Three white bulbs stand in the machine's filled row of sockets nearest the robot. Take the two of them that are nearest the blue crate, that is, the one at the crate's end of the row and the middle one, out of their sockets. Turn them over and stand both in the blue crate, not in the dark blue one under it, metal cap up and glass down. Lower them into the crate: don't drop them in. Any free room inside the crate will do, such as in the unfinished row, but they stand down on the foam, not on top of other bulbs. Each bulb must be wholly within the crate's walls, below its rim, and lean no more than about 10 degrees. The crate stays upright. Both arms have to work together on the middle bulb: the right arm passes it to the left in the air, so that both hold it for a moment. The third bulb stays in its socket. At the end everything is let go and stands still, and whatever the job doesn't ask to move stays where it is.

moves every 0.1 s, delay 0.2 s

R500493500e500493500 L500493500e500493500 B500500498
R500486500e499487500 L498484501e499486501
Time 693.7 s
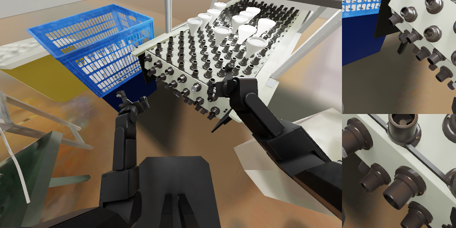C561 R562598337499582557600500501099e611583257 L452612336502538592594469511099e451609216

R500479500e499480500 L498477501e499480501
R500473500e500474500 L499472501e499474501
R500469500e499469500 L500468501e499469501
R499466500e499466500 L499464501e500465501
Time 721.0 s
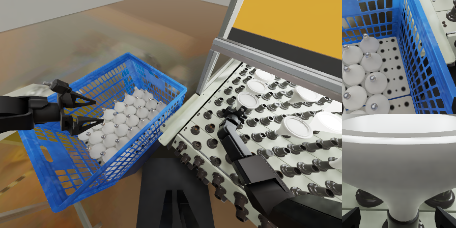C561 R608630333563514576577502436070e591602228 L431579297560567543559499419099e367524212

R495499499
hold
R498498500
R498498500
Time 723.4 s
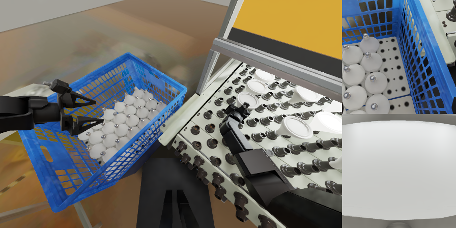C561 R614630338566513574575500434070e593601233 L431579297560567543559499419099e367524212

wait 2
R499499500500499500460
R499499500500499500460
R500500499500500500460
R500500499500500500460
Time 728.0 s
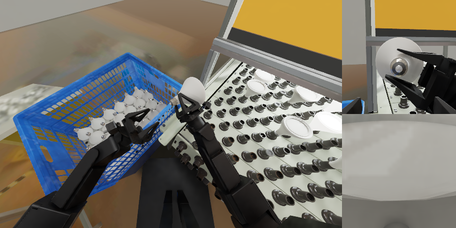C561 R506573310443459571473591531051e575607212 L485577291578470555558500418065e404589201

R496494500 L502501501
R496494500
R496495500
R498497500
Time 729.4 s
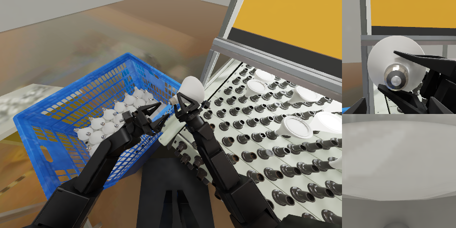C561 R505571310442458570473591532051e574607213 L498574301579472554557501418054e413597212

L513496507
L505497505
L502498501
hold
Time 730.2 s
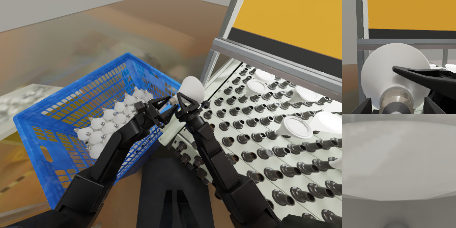C561 R505571310442458570473591532051e574607213 L503572304580472554556500417032e419601219

L500500499500500501478
L500500499500500501478
L500499499500500500478
hold
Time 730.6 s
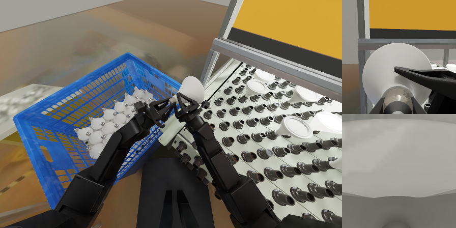C561 R504572310442458570473591532050e574607213 L503572305579472554556500417023e419601219

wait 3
R500499500500500500535
R500499500500500500535
R500500500500500500530
R500499500500500500509
hold
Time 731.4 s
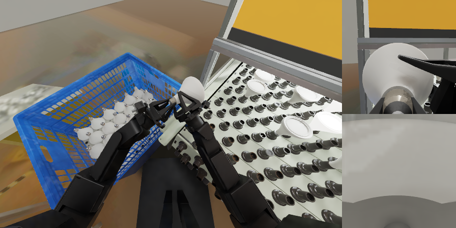C561 R505571310442458570472591532083e574607213 L503573304579472554556500417023e419601219

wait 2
R505503494
R509506489
R521518475 L492499502499500502490
R530529463497500498500 L485500504498500503490
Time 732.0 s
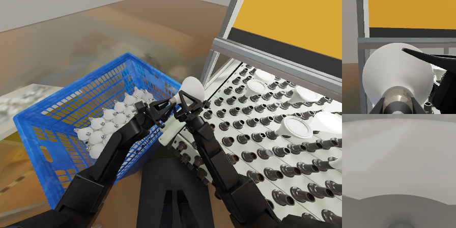C561 R505570309443455569471589534083e576606210 L503573305579472554556500417023e418600219

R544538461494505490500 L467501508496500507490
R551534465493509486500 L449503514494499512490
R558525471493513480500 L437501518495498515490
R561521478492516475500 L436497518495499515490
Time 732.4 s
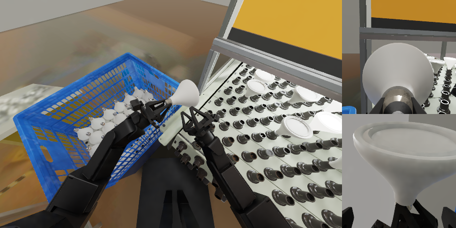C561 R520582295444464574480593530083e586599195 L493576307582485555555496417023e409595219

R564516480492518474500 L435502518493499517490
R563515480492518473500e515460454 L433506520492498518490
R562515480492517474495 L436520518489498522490
R563515481492518474495 L440530515487498525490
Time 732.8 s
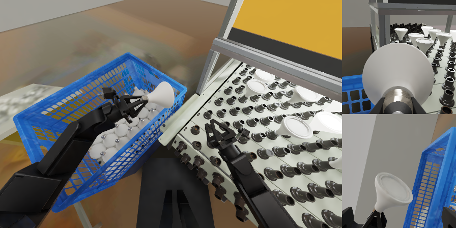C561 R545592289457492590522596519083e596585177 L469578311583509555555497417023e389578221

R562516481492517473500 L453541508485498526490
R561515481491517474500 L464549502483498526490
R561516482491518474500 L478556495482500525490
R561515482492518475500 L484558494483501525490
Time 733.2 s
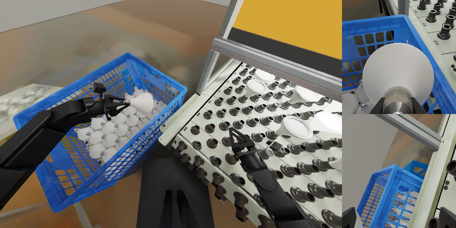C561 R571601283484515598559581497078e597574164 L449595314570551549558500418023e379564224

R561517481491518475495 L490559496486500522490
R561519479490518475495 L493560498488499519490
R562521479490519475500 L503563496488500514490
R563523478490519475500e486506498 L504562498490500512490
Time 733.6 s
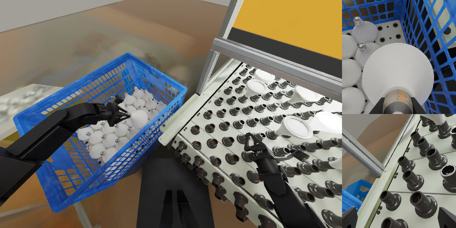C561 R595606278517524596580552472073e595570159 L443620311547581534557501418023e380566231

R560523480490518477500e486511503 L504560500492499510490
R559520483492518478500 L505558499493499508490
R549516487493514481500 L505548499494499506490
R540515488493512485500 L503539500495499506490
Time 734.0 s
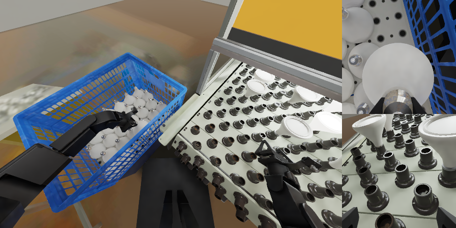C561 R620613271550522584582518446073e591573160 L446645309534591524557501418023e388576236

R526511491496508490500 L500524503497499505490
R518507494498505494500 L501514503
R510504495498502497500 L498505503
R506501496 L498501502
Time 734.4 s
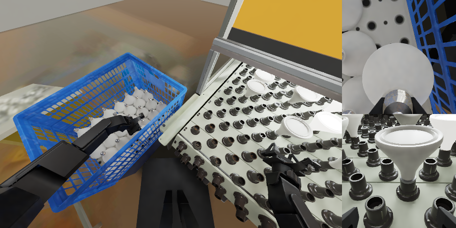C561 R630617268562518576577503436073e590577163 L447656309529594519557499418023e394582240

R503499498 L499499502
R504499498 L499498503
R503498498 L500498503
R503498498 L500498503
R502499499 L500499502
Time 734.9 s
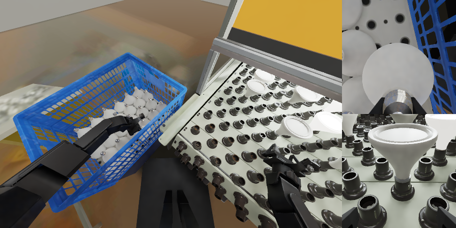C561 R632618267564517575576502435073e590578163 L447657309529594519558499418023e394582240

hold
hold
hold
hold
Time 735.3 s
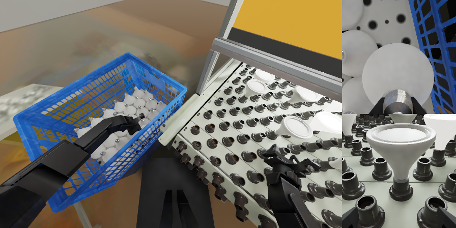C561 R632618267564517575576501435073e590578164 L447657310529594520557500418023e395582241

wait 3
R505501506 L500505499
R511503511500501499500 L500511499
R524507526502501498500 L499525498
R535509540503500497500 L498536498
R538510540502500498500 L497538496
R534511532501500498500 L497535495
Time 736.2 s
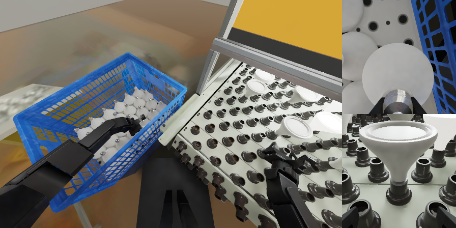C561 R640622275565515575575500434073e594582171 L447666310529593522557501418023e397584242

R527512523 L496526497
R523512521 L496519498
R519508522 L497515498
R519507522 L499514499
